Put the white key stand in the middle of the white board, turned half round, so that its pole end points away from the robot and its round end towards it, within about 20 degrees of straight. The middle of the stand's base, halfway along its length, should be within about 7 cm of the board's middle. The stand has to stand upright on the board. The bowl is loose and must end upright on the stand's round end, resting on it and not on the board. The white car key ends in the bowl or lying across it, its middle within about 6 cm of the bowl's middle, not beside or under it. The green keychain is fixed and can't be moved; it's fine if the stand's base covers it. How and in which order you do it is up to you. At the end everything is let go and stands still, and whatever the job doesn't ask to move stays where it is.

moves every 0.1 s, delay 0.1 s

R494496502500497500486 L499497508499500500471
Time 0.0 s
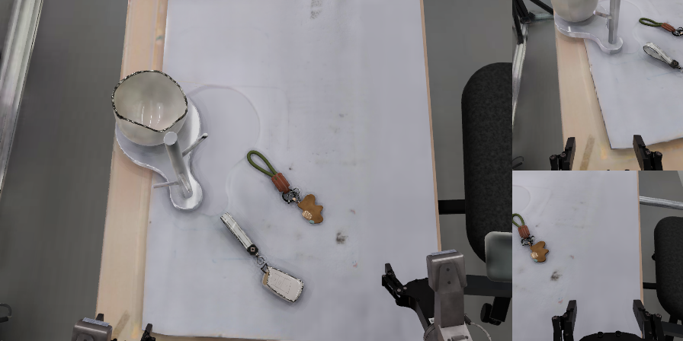C570 R566776312490561579599501512070e577722181 L452776290517561578598500479071e428701166

R488491505500493501486 L498495515498500500471
R474479512502485501490 L495485536498499501481
R464471517502480501500 L493480550496499501500
R456464521503476501500 L493471564497499501500
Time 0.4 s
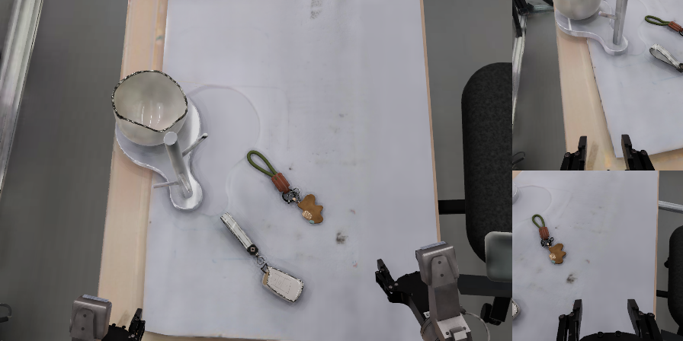C570 R559771314477561576596502527057e582722185 L451775297516566574598499479042e428708173

R453459524503473502500 L492469569497499502500
R452458525503472502500 L492468571497499501500
R454458526504473501500 L491469571496499501500
R453460525504473501500 L490469571496499501500
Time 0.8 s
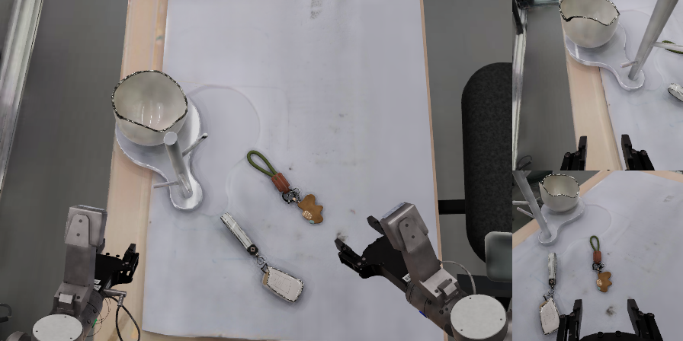C570 R539757322448558563579505561056e595725203 L448766322514573567598499481042e427726198

R453462525504472501500 L492468571496499501500
R454467526504473501500 L491472570496499502500
R454470527503473501500 L485479572492499505500e437458602
R453473526503473501500 L479488580491498506500e458456603
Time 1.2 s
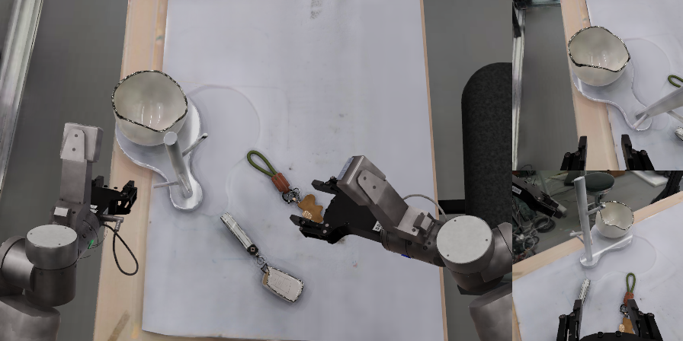C570 R519744330426555538549505587056e599724232 L449758344515576563598496481042e418728229

R452474527504473502500 L474495584491497506500e479455597
R451476525503473502500 L476505574494497505500
R451476525502473502500 L489517558495499502500
R455477524503475502500 L494517538496499502500
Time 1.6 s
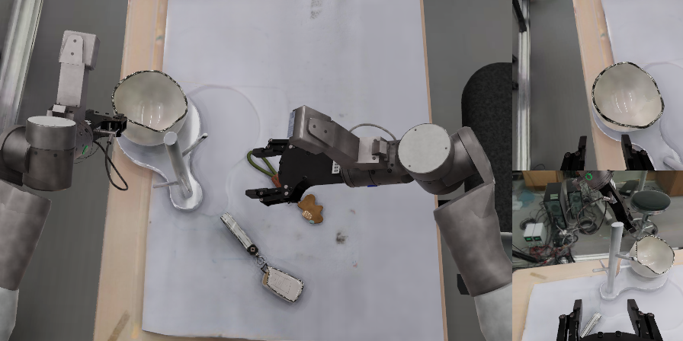C570 R500736338414551507510503599056e591715261 L442759372510583555599499483042e411714260

R458479522503478501500e456449559 L495510525498499502500
R470485516501485500500e467455543 L499504512e497485513
R482490513501490499500 L499501504e492487507
R492495507501496500500 L496499501
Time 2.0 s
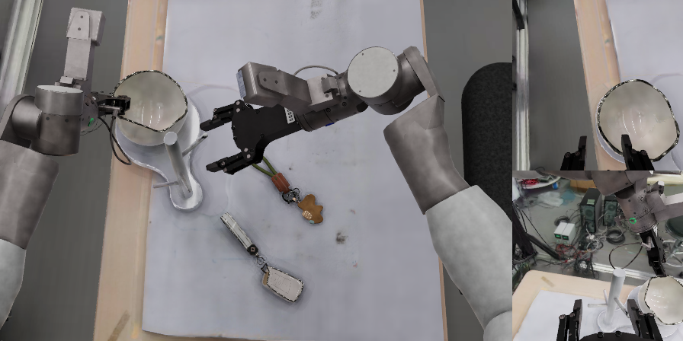C570 R486730345414549485482500598056e577700281 L442763381509585553599499484042e413708270

R496497502 L498499500
hold
hold
hold
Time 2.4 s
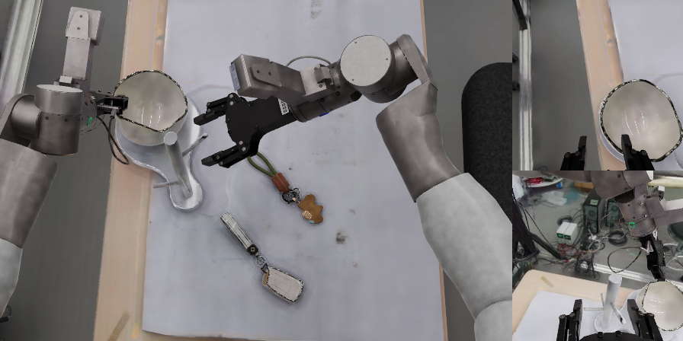C570 R484728346415549483480500598056e573697283 L441763381508585553599500484042e412706270

hold
R496502502 L500502504
R492503504 L500503507
R484505506 L501507512
R480508507e482485509 L502511516
R477510503e483486508 L501516513e507489514
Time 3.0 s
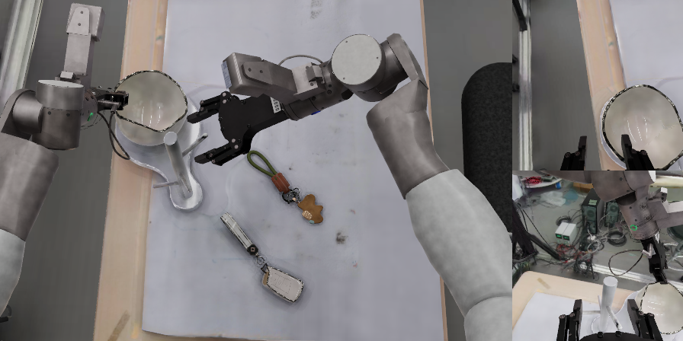C570 R480730348414549483481500598056e569696285 L441765384508585553599500484042e413705273

R480513501 L500519510e506491512
R480510498 L498521505
R482508497 L499522502
R487506498 L501520501
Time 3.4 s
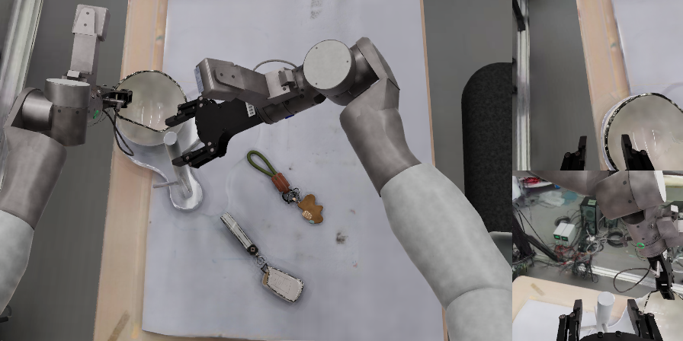C570 R472735348415549483481500598056e563692286 L441772388508584553599500484042e416703276

R492504498 L501519500
R496501499e501494503 L501513500
Re504493503 L501509500
R503503501 L500505500
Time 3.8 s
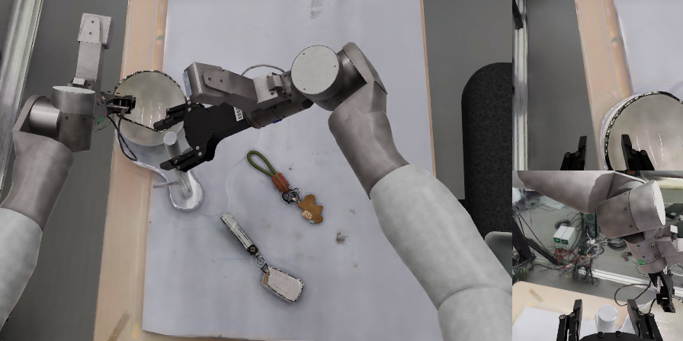C570 R469736348414548483481500598056e560692287 L442778388508585553599500484042e418703277

R501500502 L501502499
R500499501
hold
hold
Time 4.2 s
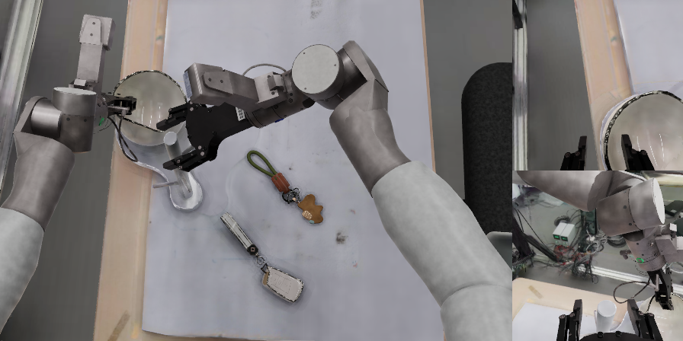C570 R469737348415549483481500598056e561691287 L442779388508585553599501484042e419704277

hold
hold
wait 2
R500500500500500500460 L500500500500500500460
R500500500500500500460 L500500500500500500460
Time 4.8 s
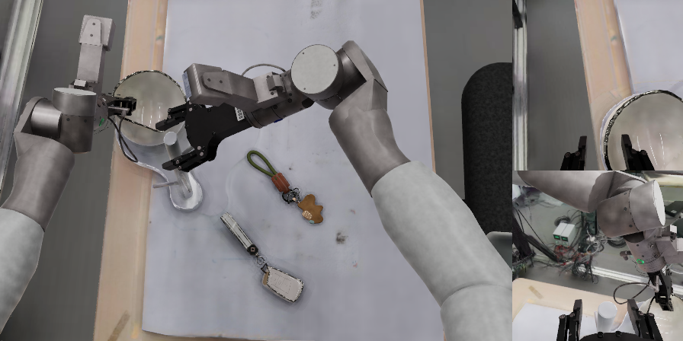C570 R469736348415549483480500598050e561691287 L442779388508585553599501484036e419704277

R500500500500500500460 L500500500500500500471
R500500501500500500476 L500500501500500500489
R500500500500500499481 L501498502500500499491
R500500500500500499481 L501498502500500499491
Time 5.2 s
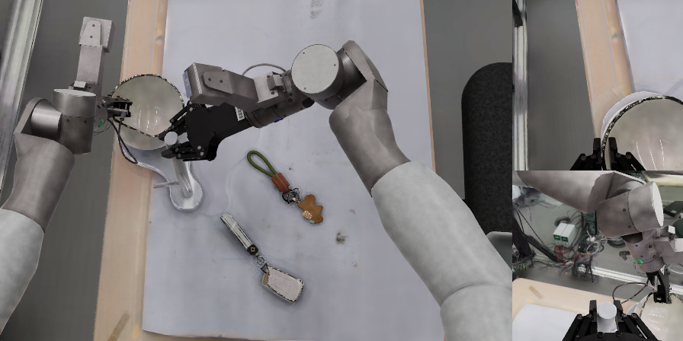C570 R469736348415549483481500598020e561691287 L441780387508585552599501484009e419704277

R500500500500500500481 L501498502500500500491
L501497502
L502497502
L502497502
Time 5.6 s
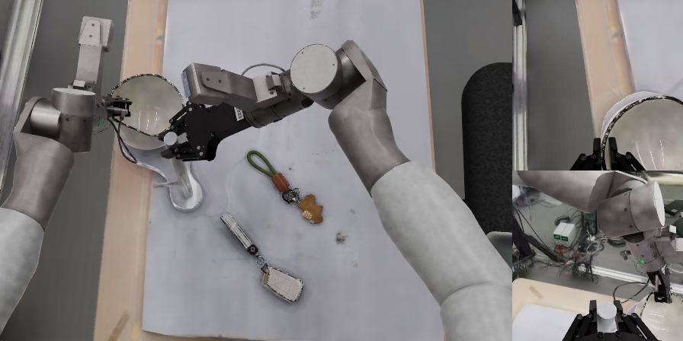C570 R469736348415550483481500598020e561691287 L441780387508585552599500485009e419704277

L502498502
L502498502
L501497502
L501497502
L501498502
L502498502
L501497502
L501497502
L501498502
L501498502
L501497502
L501497502
L501497502
L501498502
L502498502
L501498501
L501498501
L501498501
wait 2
L500494501
L500488501
R500499500 L500476502
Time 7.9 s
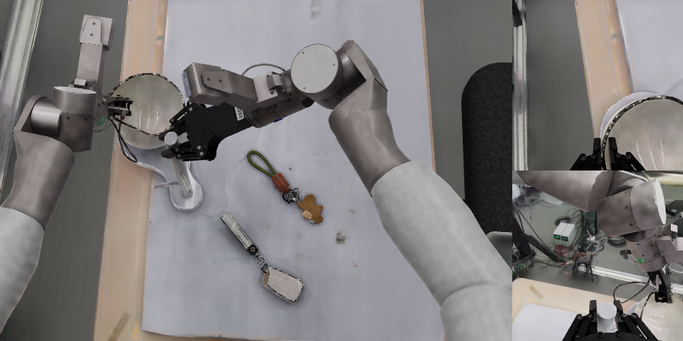C570 R469736348415550483481500598020e561691287 L442779387508585552599500484009e418703277

R500498500 L500466502
R501494500 L501460503
R502489501500501500490 L501460503
R504485502500505501490e529498501 L501471503
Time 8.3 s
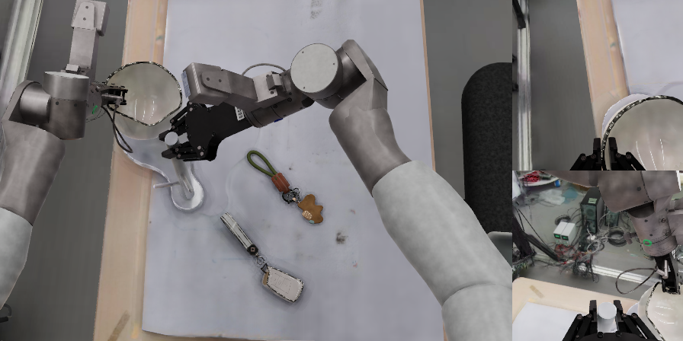C570 R470736348415551483481501598020e563691287 L442767387508586551599501485009e415701277

R506482503501509501490e539501499 L500480503
R515488502501513499490 L500492501
R518490503501517501490 L500496501e494492501
R520492501500519502490 Le493491501
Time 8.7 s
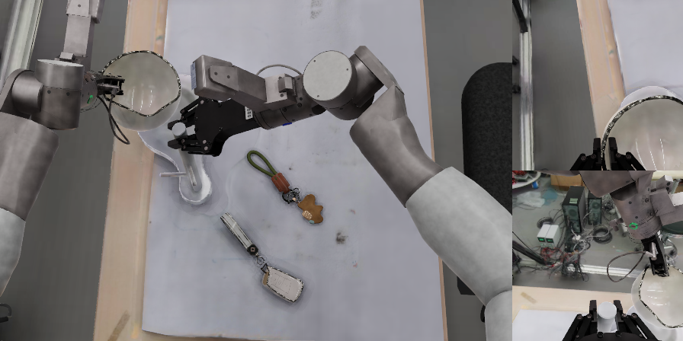C570 R474732350414551499498500600020e577693285 L442760388508585552599500485009e414700277

R521494501500520502490 L497498501
R522495501500521501490 L499498501
R521495502500521501490
R520495502500521502490
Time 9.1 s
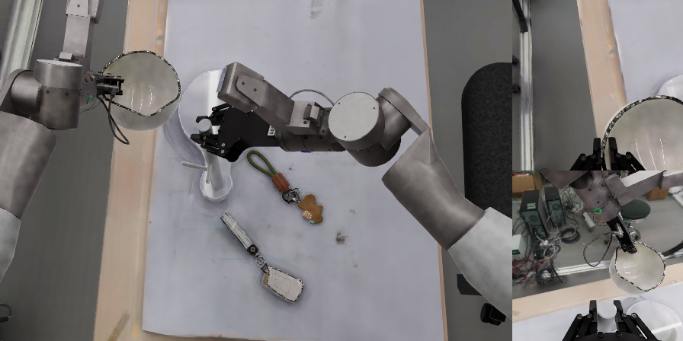C570 R483731353418552525530500595020e591701276 L442760387508585552599500485009e413698277

R520495501500521502490 Le496493502
R521496501500521502490 Le495492502
R520495502501521502490e498528473 L498499502
R520496502501522501490e491529474
